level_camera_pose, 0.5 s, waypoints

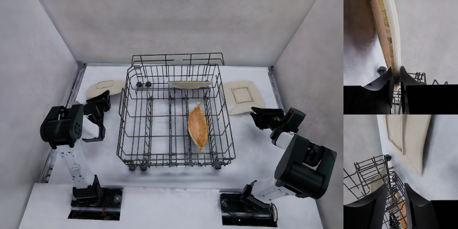R 379 770 462, -10 48 87, 3 88 -48, 27. L -340 784 582, -16 14 98, -4 -99 14, 8. Camera 873, -1 86 50, 100 1 0
R595693365490548587503588452027 L415696395484514598496401514008

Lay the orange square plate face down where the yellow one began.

R595692365490548587504588452027 L416709392485533593494406532000
